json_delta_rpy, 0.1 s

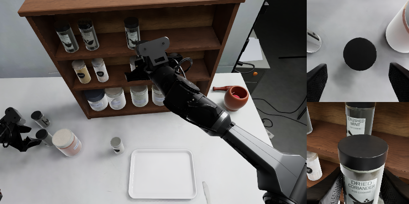R 438 0 411, 91 32 -27, 34 -94 3, 43. L 359 475 111, 35 -35 -87, -71 -71 0, 74. Camera 9 -3 778, 58 -2 -81, -6 -100 -2

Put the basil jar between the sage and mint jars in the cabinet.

{"right": {"position": {"x": 2.5, "y": -6.3, "z": 6.0}, "rotation": {"roll": 0.5, "pitch": -0.7, "yaw": -2.0}, "grip": 0.00}, "left": {"grip": 0.75}}
